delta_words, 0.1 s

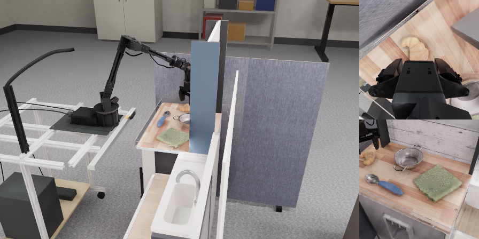R 34 611 1307, -1 100 -1, 67 0 -74, 53. Camera 660, 0 48 88, 100 0 0

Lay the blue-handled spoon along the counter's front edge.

R down 4 away 1 tipright 1 open 1
